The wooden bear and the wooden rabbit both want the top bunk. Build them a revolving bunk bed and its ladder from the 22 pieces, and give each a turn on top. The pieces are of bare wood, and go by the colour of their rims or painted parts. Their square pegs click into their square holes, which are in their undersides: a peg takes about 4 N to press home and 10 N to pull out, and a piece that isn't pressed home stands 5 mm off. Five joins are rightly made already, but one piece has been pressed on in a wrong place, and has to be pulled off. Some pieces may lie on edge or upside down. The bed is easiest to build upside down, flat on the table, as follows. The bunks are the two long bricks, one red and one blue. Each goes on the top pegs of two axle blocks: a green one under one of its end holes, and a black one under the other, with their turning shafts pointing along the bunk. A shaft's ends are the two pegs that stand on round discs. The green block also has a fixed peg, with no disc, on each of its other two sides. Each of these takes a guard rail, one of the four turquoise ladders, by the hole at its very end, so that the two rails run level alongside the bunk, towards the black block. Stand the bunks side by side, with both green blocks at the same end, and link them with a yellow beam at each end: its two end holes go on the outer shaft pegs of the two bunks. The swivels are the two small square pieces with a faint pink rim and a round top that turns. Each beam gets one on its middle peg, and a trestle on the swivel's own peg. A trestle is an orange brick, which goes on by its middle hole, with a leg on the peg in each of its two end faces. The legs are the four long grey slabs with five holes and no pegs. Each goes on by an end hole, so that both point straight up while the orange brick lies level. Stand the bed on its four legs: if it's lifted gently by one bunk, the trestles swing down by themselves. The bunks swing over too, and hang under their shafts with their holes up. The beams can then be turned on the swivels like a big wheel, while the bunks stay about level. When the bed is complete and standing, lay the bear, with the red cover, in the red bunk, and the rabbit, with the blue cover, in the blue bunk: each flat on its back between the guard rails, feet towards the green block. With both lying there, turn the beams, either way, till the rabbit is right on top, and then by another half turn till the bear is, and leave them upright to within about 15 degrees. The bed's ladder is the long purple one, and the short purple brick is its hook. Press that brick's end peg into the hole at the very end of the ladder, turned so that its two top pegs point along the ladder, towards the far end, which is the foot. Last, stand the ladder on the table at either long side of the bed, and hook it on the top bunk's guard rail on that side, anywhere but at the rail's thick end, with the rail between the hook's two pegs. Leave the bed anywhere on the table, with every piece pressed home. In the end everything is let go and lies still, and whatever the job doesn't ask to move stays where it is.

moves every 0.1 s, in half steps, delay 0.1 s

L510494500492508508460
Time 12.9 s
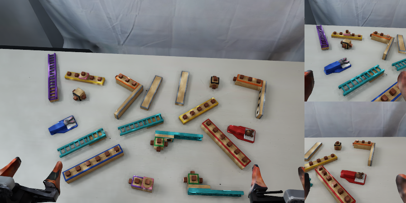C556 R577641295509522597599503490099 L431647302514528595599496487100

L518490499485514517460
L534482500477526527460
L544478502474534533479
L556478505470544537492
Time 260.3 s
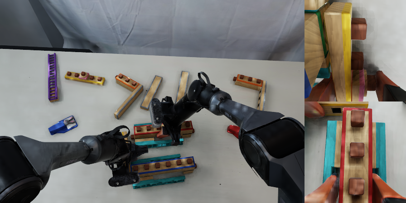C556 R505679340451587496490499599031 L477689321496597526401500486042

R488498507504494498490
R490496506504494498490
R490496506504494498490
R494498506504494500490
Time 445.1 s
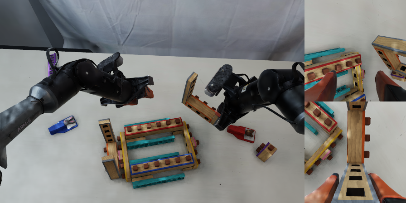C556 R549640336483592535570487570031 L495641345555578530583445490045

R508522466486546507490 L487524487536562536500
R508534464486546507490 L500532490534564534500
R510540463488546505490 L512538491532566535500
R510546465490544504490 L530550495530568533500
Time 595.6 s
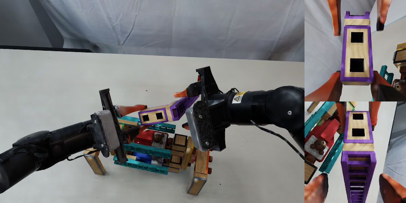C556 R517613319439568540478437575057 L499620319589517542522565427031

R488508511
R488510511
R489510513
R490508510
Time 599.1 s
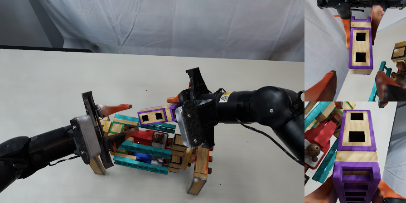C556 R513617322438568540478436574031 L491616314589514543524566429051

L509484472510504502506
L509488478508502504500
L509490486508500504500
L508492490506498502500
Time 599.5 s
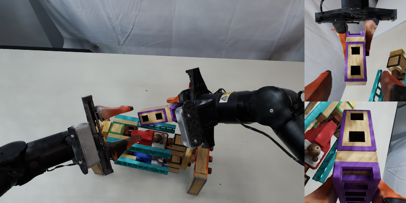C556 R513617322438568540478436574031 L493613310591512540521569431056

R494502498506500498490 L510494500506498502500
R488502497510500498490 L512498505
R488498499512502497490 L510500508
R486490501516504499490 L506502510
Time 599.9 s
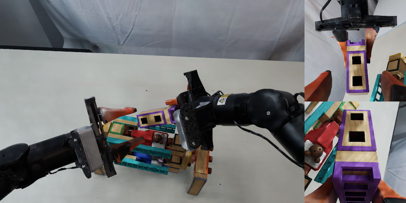C556 R512619321439568540476436573031 L495612309591511540521571433056

R486484501518504501490 L502504508
R490484502516504501490 L502504506
R496484504512504501490 L502504506
R500484504508502502490 L500504506
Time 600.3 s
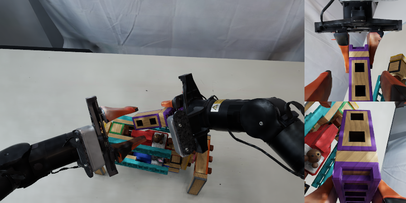C556 R510619321439567543476433570031 L495612309591511540521571433056

R500484504508502502490 L500504506
R500484504508502502490
R500484502508502502490
R500488502506502502490
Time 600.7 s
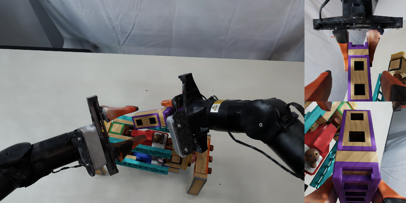C556 R510618321439565545477431569031 L495612310590512541521571433056

R500494502
hold
hold
hold
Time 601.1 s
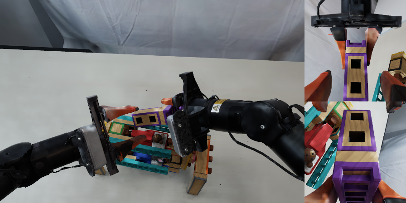C556 R510617321439564547478430568031 L495612310590512541521571433056

hold
L516502505
L529504511
L533504514498498500500
L521502513
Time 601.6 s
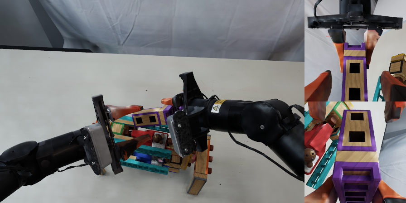C556 R510617321439564547478430568031 L498613311590512541521571433056

L517502511
L516502509
L516502507
L516502507
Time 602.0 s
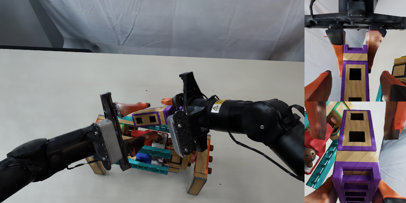C556 R510617321439564547478430568031 L502614313590513542521571433056

L514500507
L512500507
L510500506
L506500504
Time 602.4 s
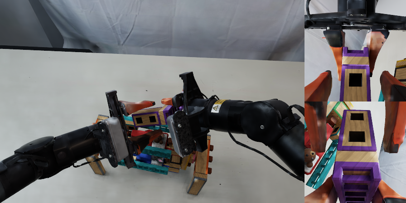C556 R510617321439564547478430568031 L504614314590513542521571433056

hold
L500498498
hold
L500498496500502498460
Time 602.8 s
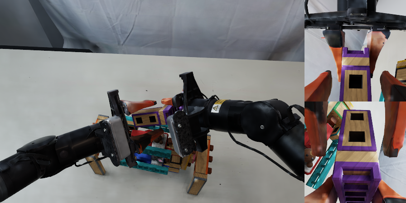C556 R510617321439564547478430568031 L505614315590513542521571433056

L500498498500502498460
L500498498500500498460
L500498496500502498470
L500498496500502498470
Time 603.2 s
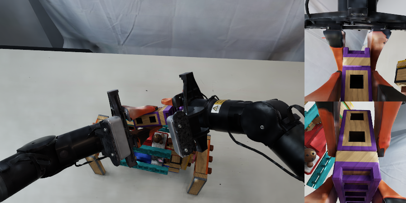C556 R510617321439564547477430568031 L505614315590513542521571433031

L500498496500502498470
hold
hold
hold
hold
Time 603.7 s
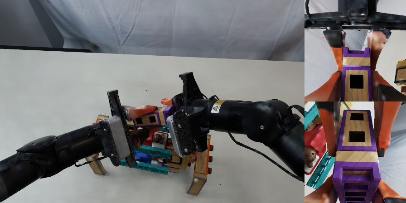C556 R510617321439564546477430568031 L504614315590512542521571433031

hold
L500500500
L500500500500500500490
R500500500500500500515
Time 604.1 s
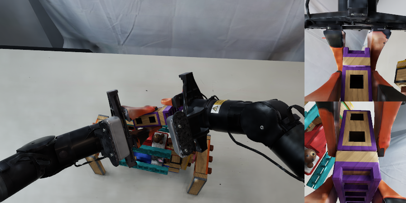C556 R510617321439564546477430568031 L504614315590512542522571433031

R500500500500500500515
R500500500500500500512
hold
hold
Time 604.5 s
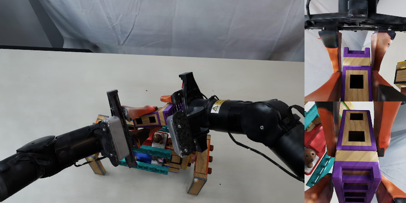C556 R510617321439564547477430567044 L505614314590512541522570432031

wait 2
R512488491
R523476483
R543462468492506504500
R556454459486512509500
R556466463475526521500 L504488534490484502490
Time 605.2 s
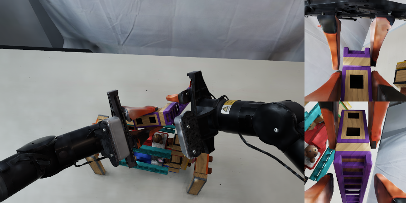C556 R515611318439563548482430569044 L505614314590512541522570432031

R547484470465538532500 L507478568478468501490
R537500478458546540500 L506464594464452498490
R533514480454548542500 L503460606454440492490
R529520485454548544500 L496464594447436488490
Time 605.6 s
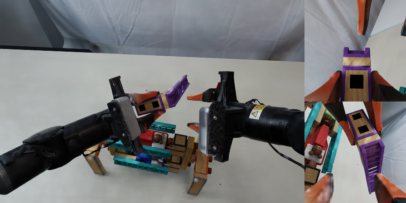C556 R522607315439560552508440580044 L506610324582518555533564430031

R527520487454548546500 L492472580443436487490
R528520489456548546500 L489482557441438483490
R526518493458550546500 L486488541443440481490
R526520495460550548500 L483496521445440481490
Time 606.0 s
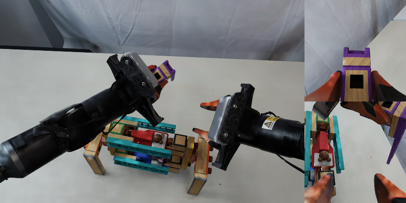C556 R527610312439558554543467584044 L506605336561533573562538431031

R526522495460550548500 L482502507445442483490
R526526497460548550500 L481514487443440483490
R524528497462548550500 L481524473443440485490
R522532497464544546500 L480542463447442488490
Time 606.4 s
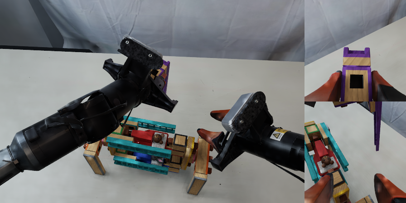C556 R531613311440554559570500571044 L504605336539551576584513448031

R520534499468540544500 L480554459451444490490
R520542499474534537500 L482566467466458496490
R518546499478530533500 L485572477478470501490
R514550499483522523500 L490566490488482503490
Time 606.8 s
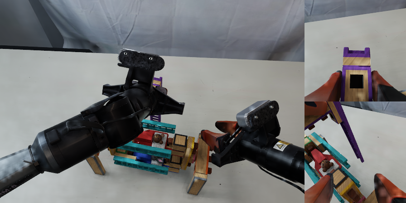C556 R535620310442551563581531549044 L502615329521569569596498473031

R512552499489518517500 L490560498494490504490
R508536500494510508500 L492544504500494504490
R506518502 L496532506
R502506502 L500516506
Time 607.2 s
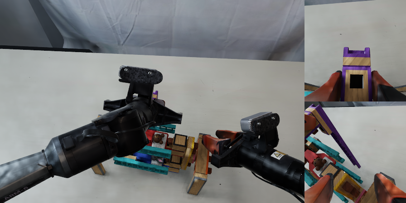C556 R536626310443550565582539541044 L500623328516572567598499478031

R502504500 L502506506
R502504500 L502498506
R502506500 L502498506
R500504500 L500498508
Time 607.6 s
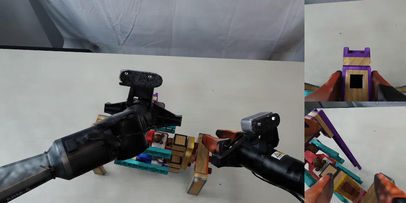C556 R536626310443550566582539541044 L500625328516572568598499478031

L500498508
L500498506
hold
hold
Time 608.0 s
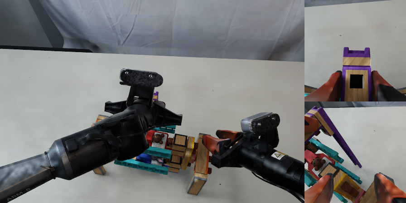C556 R537627310443550566582539541044 L500624329516571569597499478031

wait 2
L500506500
L500510500
L500512500
L500510500
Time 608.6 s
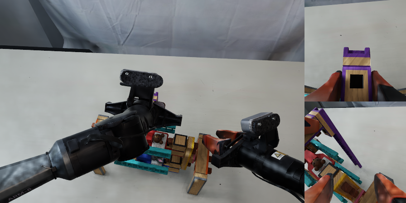C556 R537626310443550566582539541044 L500626329516571569598500478031

L500512500
L502514500
L502512500
L502512500
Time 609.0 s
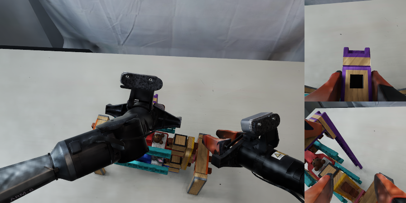C556 R537626310443550566582539541044 L500628329516571569598500478031

L502514500
L500512498
L500512498
L502510498
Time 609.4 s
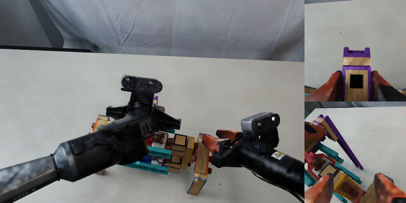C556 R537626310443550566582539541044 L500630329516571569598500478031

L502506498
L502504498
hold
hold
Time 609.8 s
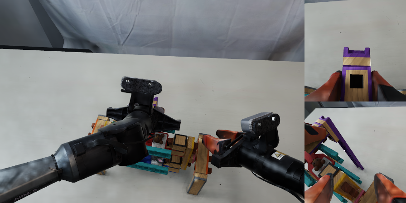C556 R537626310443550566582539541044 L500631329516570569598500478031

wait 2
L500502500
L500500500
L500500500498500500515
L500500500498500500515
L498500502500500500512
hold
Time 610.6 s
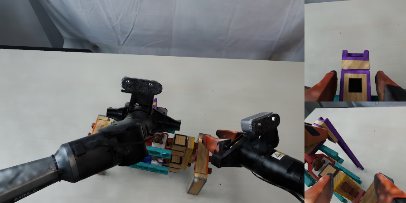C556 R537626310443550566582539541044 L500631329516570569598500478045

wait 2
L495486486
L493472472
L488452459
L484434451
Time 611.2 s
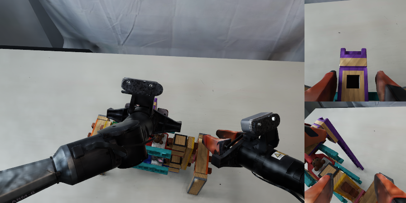C556 R537626310443550566582539541044 L500629327516570569597500477045

L486428467
L489432484
L494454494
L494474496
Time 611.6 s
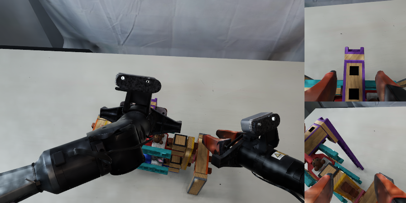C556 R537626310443550566582539541044 L499620323516570569597500478045

L494488496
L494492496
L494490496
L494490498
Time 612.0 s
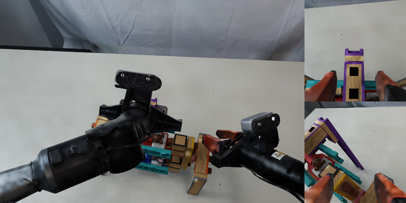C556 R537626310443550566582539541044 L499618323516570569597500477045

L496492498
L498494498
hold
hold
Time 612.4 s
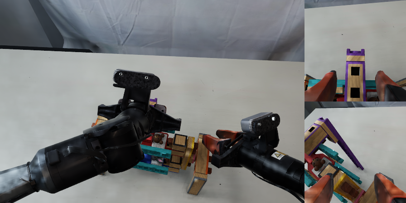C556 R537626310443550566582539541044 L498618322516570569598500478045

hold
hold
hold
hold
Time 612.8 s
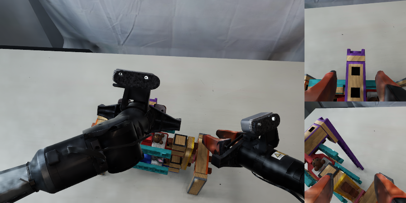C556 R537626310443550566582539541044 L498617322516570569598500478045

hold
hold
hold
hold
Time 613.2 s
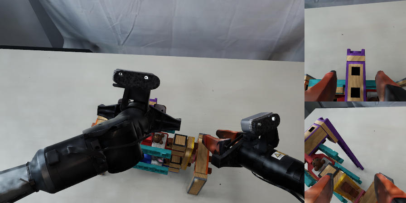C556 R537626310443550566582539541044 L498617322516570569598500478045

hold
hold
hold
hold
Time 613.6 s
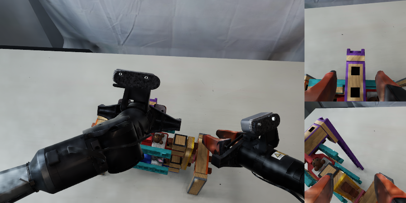C556 R537626310443550566582539541044 L498617322516570569598500478045

done
